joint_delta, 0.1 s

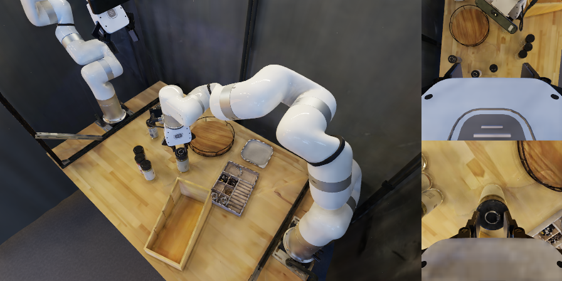R joints 180 -22 -179 78 -2 55 40, -13 20 150, -1 0 -100, 81 -59 -1, 36. L joints -8 -56 5 56 9 85 -4, 39 278 488, 6 -41 -91, -100 -7 -3, 89. Camera -386 -436 895, 50 40 -77, 62 -79 0

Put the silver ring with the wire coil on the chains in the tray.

R500498500496500496500499
